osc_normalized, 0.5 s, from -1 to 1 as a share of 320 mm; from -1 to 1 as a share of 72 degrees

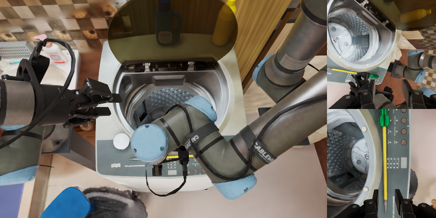R -119 32 92, 12 -5 -99, -99 -2 -12, 32. L -55 130 362, 30 -64 -71, 30 -64 71, 48. Camera -274 5 824, 40 1 -92, -3 -100 -2

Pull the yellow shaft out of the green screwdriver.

[0.025, -0.102, -0.200, 0.000, 0.000, 0.000, 0.26, 0.000, 0.000, 0.000, 0.000, 0.000, 0.000, -0.10]
